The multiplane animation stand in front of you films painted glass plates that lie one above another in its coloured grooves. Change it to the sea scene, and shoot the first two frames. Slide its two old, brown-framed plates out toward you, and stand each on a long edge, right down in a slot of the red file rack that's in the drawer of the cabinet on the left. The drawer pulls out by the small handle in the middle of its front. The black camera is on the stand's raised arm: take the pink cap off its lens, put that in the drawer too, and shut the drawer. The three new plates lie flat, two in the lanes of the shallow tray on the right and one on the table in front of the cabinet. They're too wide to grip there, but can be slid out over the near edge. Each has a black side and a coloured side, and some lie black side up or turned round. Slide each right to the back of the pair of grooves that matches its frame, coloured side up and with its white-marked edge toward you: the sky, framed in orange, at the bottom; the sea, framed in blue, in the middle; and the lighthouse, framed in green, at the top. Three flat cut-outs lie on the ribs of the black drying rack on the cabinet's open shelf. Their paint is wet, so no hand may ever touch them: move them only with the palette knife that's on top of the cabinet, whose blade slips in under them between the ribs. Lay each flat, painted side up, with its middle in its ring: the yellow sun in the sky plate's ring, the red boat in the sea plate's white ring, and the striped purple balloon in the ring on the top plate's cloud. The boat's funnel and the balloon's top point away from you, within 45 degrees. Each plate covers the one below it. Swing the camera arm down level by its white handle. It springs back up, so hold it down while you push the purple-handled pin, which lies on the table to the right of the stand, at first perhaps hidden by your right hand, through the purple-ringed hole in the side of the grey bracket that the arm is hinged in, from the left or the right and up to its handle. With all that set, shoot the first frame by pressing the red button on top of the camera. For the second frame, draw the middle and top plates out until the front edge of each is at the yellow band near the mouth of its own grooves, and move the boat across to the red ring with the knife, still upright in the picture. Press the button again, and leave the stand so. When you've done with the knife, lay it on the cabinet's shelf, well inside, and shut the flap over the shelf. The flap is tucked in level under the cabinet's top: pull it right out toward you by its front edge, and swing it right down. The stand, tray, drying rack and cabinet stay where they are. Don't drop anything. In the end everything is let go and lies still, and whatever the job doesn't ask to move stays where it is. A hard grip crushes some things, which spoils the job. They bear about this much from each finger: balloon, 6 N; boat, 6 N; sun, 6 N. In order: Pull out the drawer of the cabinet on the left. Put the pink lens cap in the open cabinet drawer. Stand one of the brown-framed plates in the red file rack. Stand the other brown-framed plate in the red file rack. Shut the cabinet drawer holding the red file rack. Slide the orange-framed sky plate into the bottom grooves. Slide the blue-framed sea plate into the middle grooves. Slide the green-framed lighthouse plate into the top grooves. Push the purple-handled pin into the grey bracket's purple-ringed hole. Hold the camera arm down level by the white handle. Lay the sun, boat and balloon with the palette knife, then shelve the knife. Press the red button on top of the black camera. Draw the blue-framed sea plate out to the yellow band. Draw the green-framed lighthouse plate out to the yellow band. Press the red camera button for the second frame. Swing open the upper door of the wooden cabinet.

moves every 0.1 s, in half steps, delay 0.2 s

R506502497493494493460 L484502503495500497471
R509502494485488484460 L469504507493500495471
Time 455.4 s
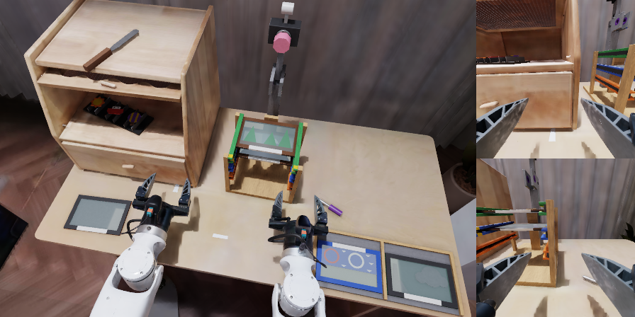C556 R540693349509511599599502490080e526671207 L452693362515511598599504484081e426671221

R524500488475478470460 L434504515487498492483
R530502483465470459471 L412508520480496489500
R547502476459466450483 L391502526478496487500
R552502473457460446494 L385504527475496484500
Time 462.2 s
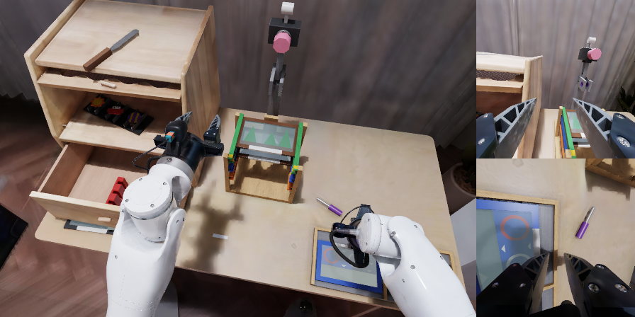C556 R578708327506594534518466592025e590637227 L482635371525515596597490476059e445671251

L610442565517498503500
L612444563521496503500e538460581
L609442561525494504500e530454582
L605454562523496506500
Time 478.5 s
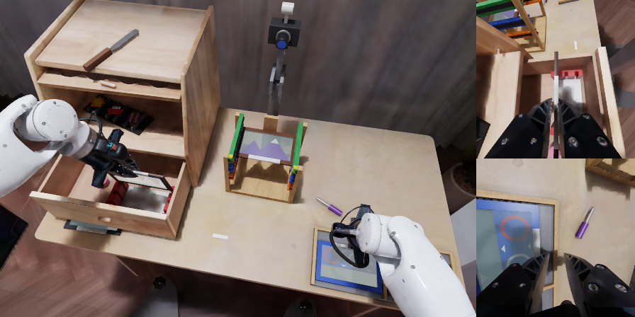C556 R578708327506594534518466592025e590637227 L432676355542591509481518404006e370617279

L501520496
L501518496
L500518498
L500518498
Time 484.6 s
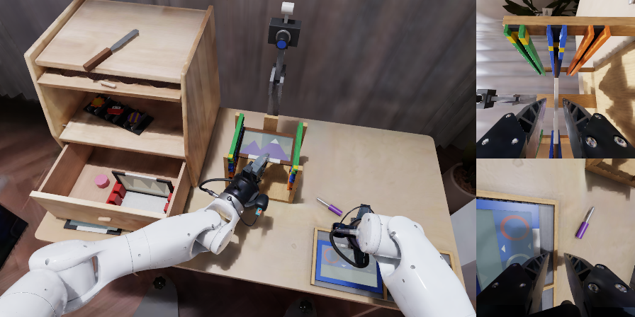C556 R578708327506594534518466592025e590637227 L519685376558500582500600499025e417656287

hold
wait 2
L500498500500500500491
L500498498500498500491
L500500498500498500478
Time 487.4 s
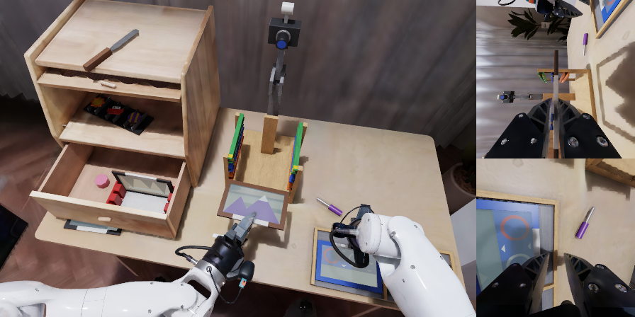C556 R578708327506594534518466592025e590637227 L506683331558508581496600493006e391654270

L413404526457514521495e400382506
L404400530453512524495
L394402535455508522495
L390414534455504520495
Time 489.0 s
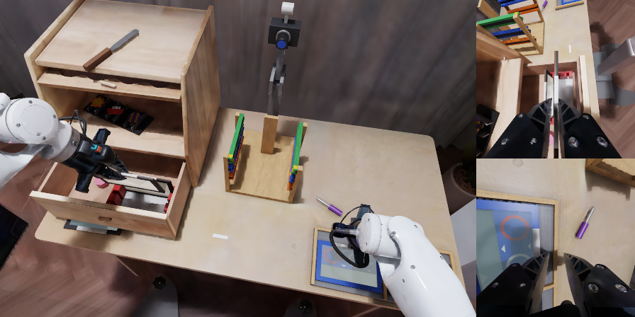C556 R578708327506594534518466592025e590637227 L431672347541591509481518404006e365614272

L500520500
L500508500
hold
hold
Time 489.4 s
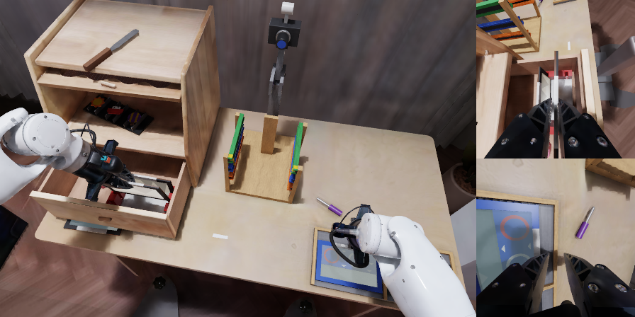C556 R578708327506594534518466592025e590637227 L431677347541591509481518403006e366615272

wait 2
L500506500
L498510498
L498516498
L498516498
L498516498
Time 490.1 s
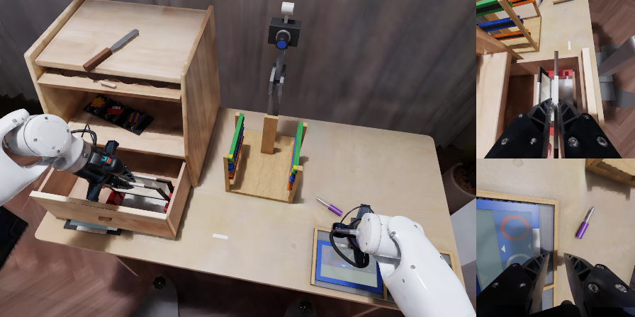C556 R578708327506594534518466592025e590637227 L431678347541591509481518403006e366616272

L500514500
L500514500
L500512500
L498508498
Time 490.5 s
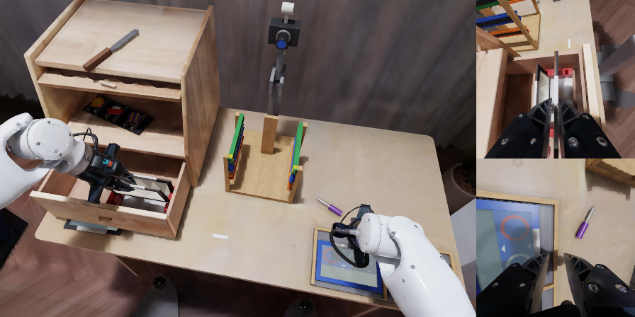C556 R578708327506594534518466592025e590637227 L431681347541591509481518403006e366616272

L500504500
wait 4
L501506504492500503494
L501512508488500504494
L504516510487500504494
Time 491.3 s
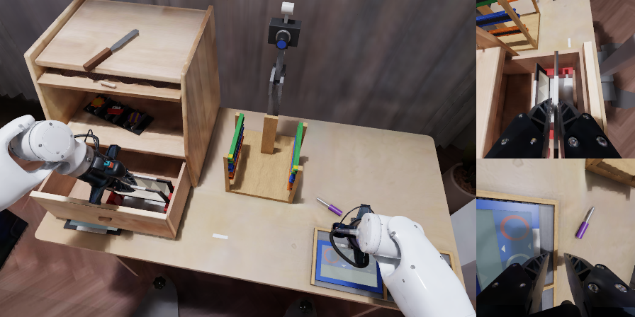C556 R578708327506594534518466592025e590637227 L431682347540591508481516403006e367618274

L502520512487498504494
L502528512487498504494
L500534512486500502494
L499530508490500502494
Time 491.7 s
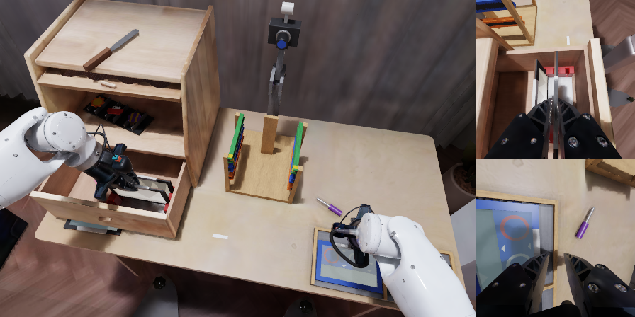C556 R578708327506594534518466592025e590637227 L432687350538593498481505402006e372621280

L499520506e508492515
L500508502e501486508
hold
hold
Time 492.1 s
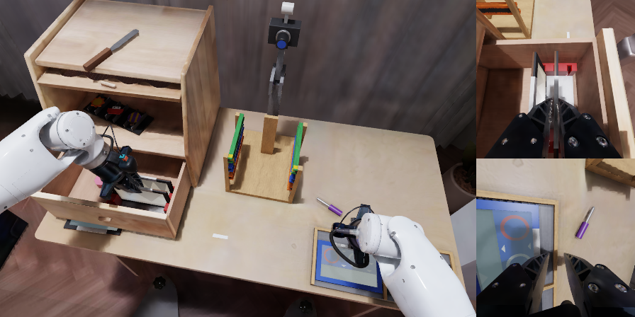C556 R578708327506594534518466592025e590637227 L432691350537593495481502402006e374622283

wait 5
L498500500500500500514
L498500500500500500514
L500500500500500500512
hold
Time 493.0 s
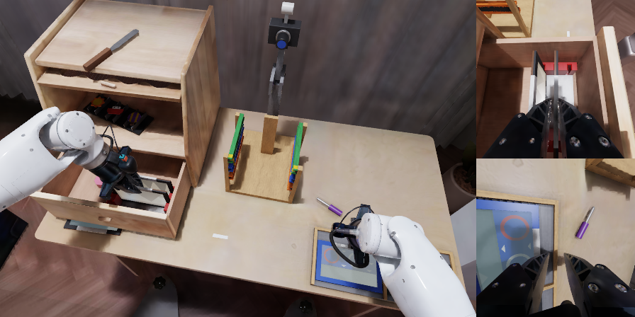C556 R578708327506594534518466592025e590637227 L431691350537593495481502402018e374621283

hold
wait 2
L502478500
L502456500
L505436493503500504500
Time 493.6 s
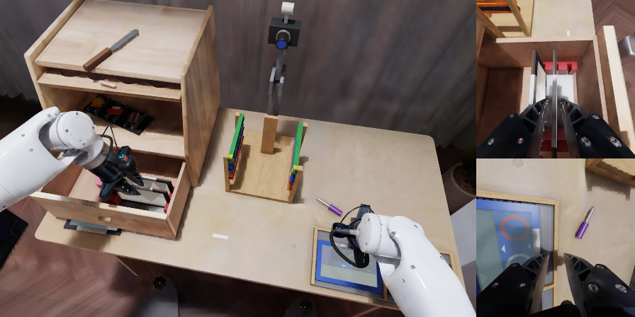C556 R578708327506594534518466592025e590637227 L431690350537593495481502402019e374620283

L506432485505500507500
L514434459513500516500
L520440438520500525500e468454467
L530450420525502528500e470456464
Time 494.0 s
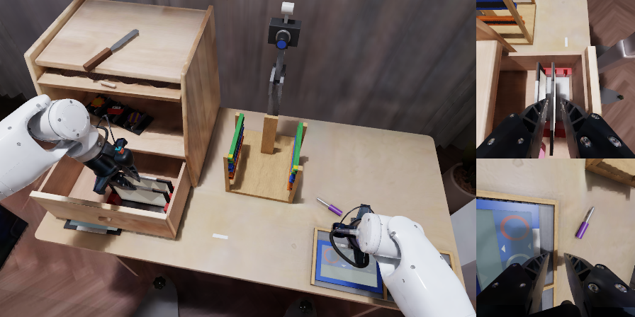C556 R578708327506594534518466592025e590637227 L432678347530595499483504401019e371616281

L526462413525502530500
L522504411528500524487
L518542414531500517487
L507578422526502510493
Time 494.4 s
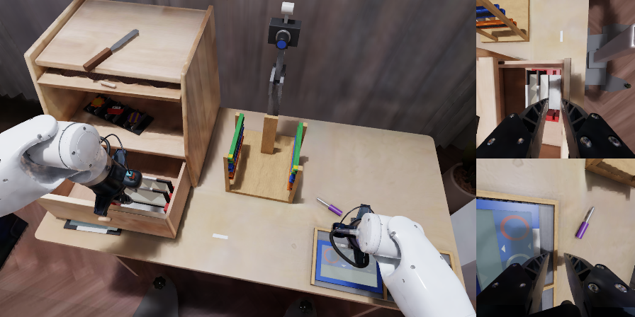C556 R578708327506594534518466592025e590637227 L436670332511597520483522404013e366610274

L506592436525502502500
L493572459520500497500
L488546474517504491500
L480508513516504485500
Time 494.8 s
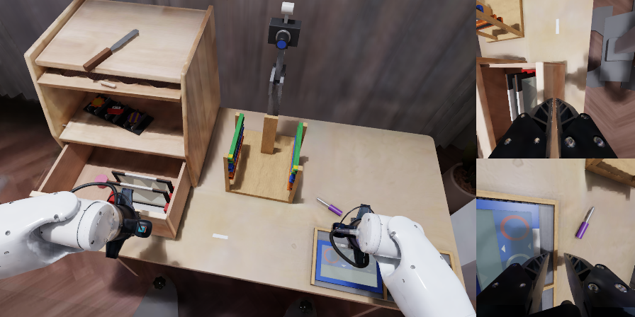C556 R578708327506594534518466592025e590637227 L437686322509591541483542411002e361608263

L475486532511504482500
L485482569508502489500
L499494583
L514494601
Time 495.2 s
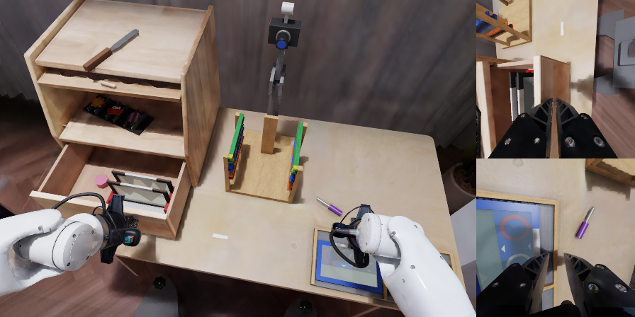C556 R578708327506594534518466592025e590637227 L434686328519587546485549414002e360606259

L515490617506498499505
L515490617506498499505
L513492615504498499505
L512494610502498500505
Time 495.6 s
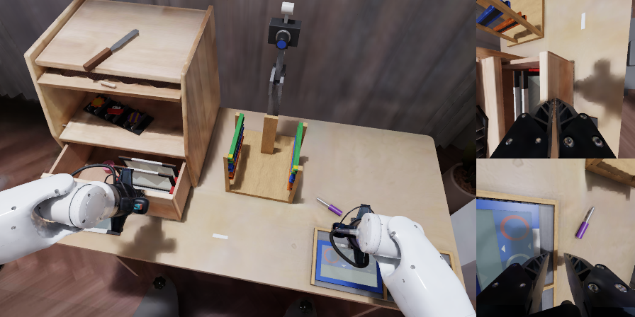C556 R578708327506594534518466592025e590637227 L438686350520587546484549414001e366614271

L511494606502498502505
L507494582502498502505e535528543
L504494560502498500505e527522528
L502498536
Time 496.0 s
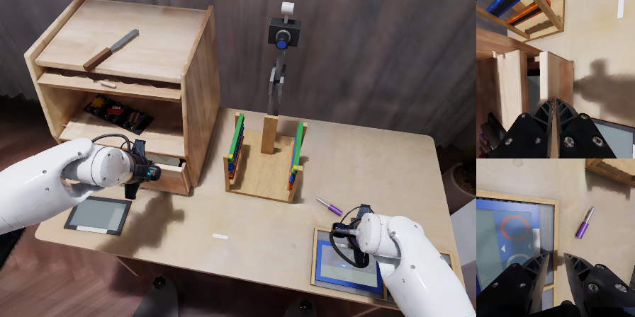C556 R578708327506594534518466592025e590637227 L441685368519586547484550415002e372619281

L503500528
L501496518
L499496508
L499496506
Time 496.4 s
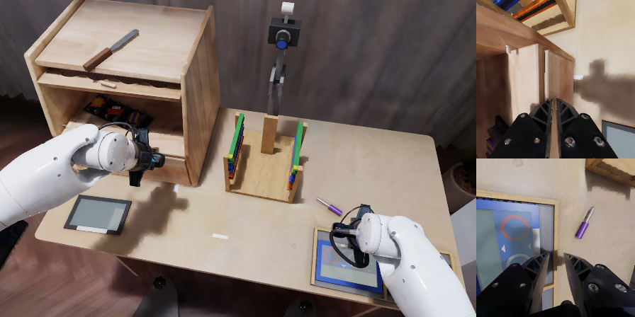C556 R578708327506594534518466592025e590637227 L441685371519587546485549414003e375621284

L499496506
L499496506
L499496506
L499496506
L499496506
L499496506
L499496506
L499496506
L499496506
L499496506
L494496491
L492496475502498500500
L487506468498484490521
L483512470497470482521
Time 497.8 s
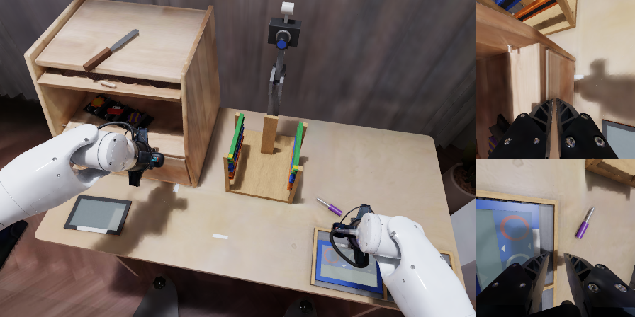C556 R578708327506594534518466592025e590637227 L440685370519586547486550415003e374621283

L471516482494452475512
L466520491492438465500
L461522496492432463500
L459522495492434463500
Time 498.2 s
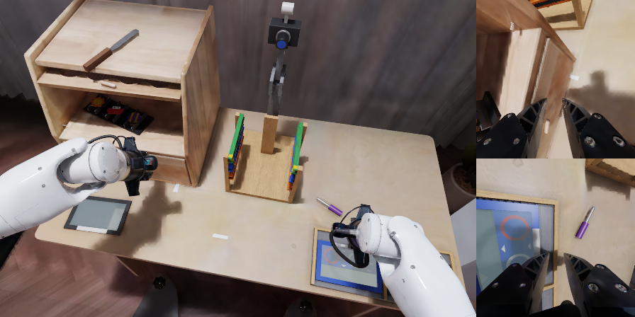C556 R578708327506594534518466592025e590637227 L434689366518584551531544416023e370625275

L463518498492436465500
L463520498490436465500
L464518500490434463500
L458520501490432463500
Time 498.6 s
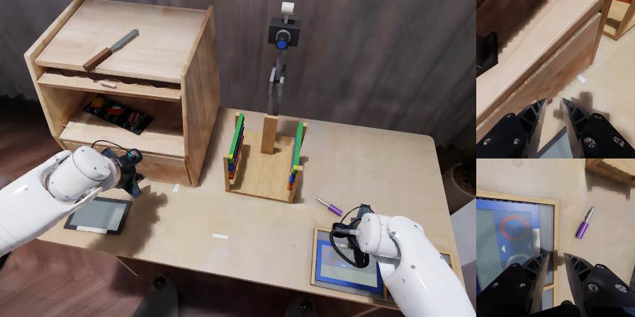C556 R578708327506594534518466592025e590637227 L428693365516583553571528436023e371634268

L454522501490430463500
L453526500488428461500
L449526500485422458500e544562471
L448526502485418456500e541548481
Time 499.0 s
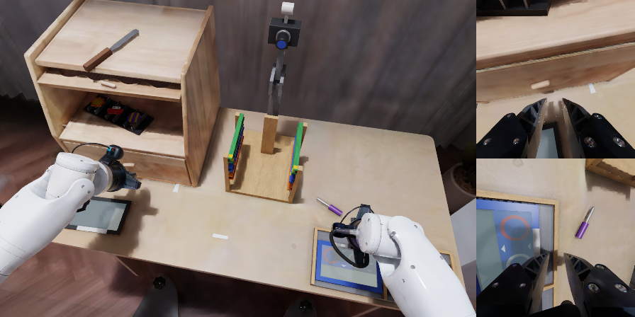C556 R578708327506594534518466592025e590637227 L419697365511584553598500479023e377646261

L445528501485418458500
L449530498483418458500
L453530498481416459500
L455526499481416460500e538522512
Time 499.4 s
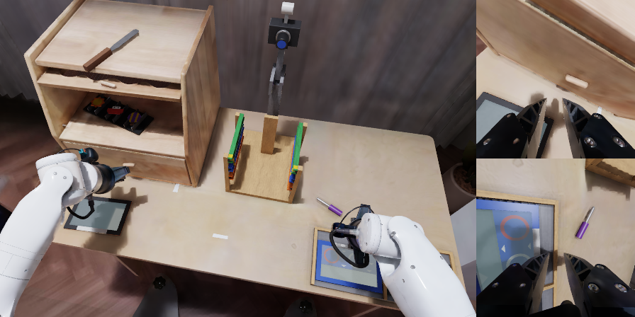C556 R578708327506594534518466592025e590637227 L409703365507587549587471539023e386656258

L463522498482422464500e530514519
L467520497481428469500
L479516497484442474500
L482512499487454480500
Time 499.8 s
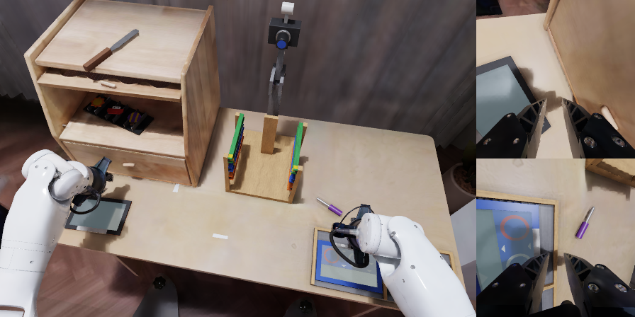C556 R578708327506594534518466592025e590637227 L401709364504592538537463585023e394661261

L488510500492468487500e494492513
L492506501494478491500e481488507
L494504499495492497500
hold
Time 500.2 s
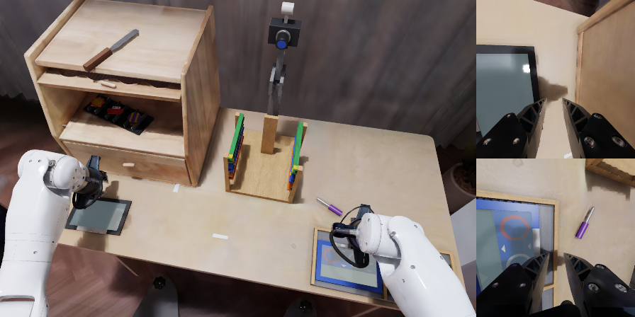C556 R578708327506594534518466592025e590637227 L399710364505594534515465593023e396661264

hold
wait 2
L498514502
L497530505
L498536502
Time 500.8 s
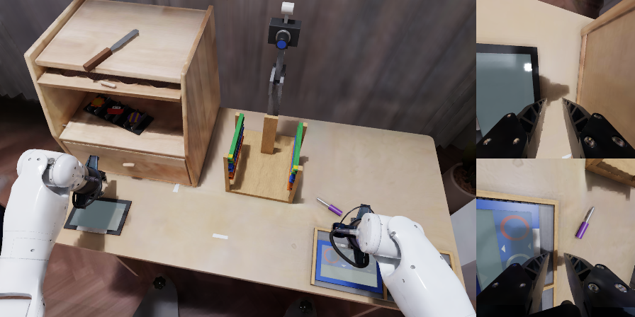C556 R578708327506594534518466592025e590637227 L398712364505594533514466593023e395660264

L502534500e489496496
L498520488e481494483
L494510473
L493502457
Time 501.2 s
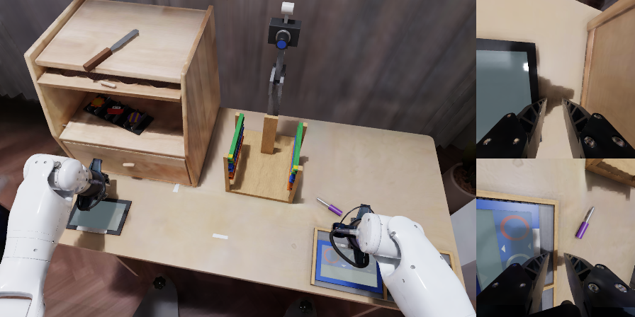C556 R578708327506594534518466592025e590637227 L398717364505594533514466593023e394660263

L489500443
L485502432e464494429
L486502427e462488427
L485502432
